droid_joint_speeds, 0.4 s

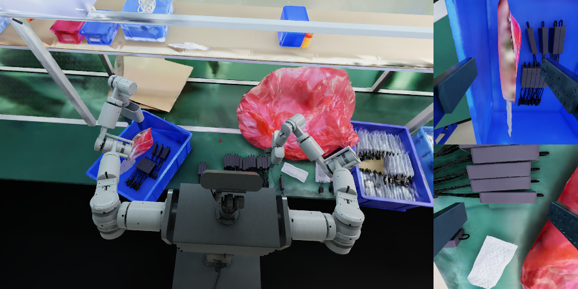R joints -32 70 40 -76 52 106 -47, 454 -276 79, 1 0 -100, 100 -4 1, 87. L joints -153 -71 119 -70 -41 121 3, 527 495 240, -1 0 -100, -41 -91 1, 68. Camera -175 39 1275, 51 1 -86, 5 -100 2

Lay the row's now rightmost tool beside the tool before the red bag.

[-0.06, 0.03, -0.02, 0.12, -0.07, -0.13, -0.07, 0.09, 0.00, 0.00, 0.00, 0.00, 0.00, 0.00, 0.00, 0.28]
